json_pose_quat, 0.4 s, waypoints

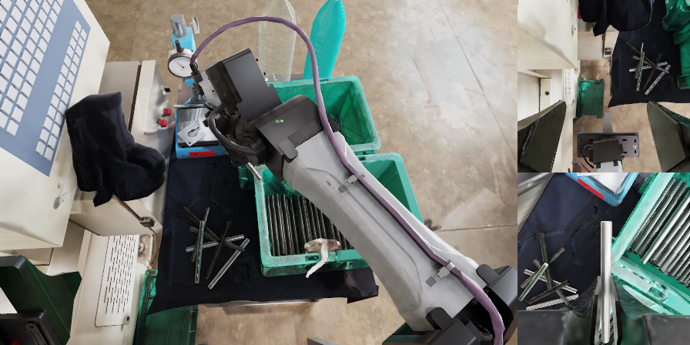R 397 17 218, 54 33 -77, 56 -83 4, 10. L 155 234 369, 81 -1 -59, -1 -100 0, 87. Camera 107 -10 706, 43 -2 -90, -5 -100 0
{"right": {"position": [0.397, 0.017, 0.218], "rotation": [0.083, -0.897, -0.284, -0.328], "gripper": 0.010}, "left": {"position": [0.155, 0.234, 0.369], "rotation": [0.001, 0.892, -0.006, 0.453], "gripper": 0.087}}

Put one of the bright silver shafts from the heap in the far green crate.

{"right": {"position": [0.501, -0.035, 0.199], "rotation": [0.052, -0.946, -0.032, -0.317], "gripper": 0.000}}
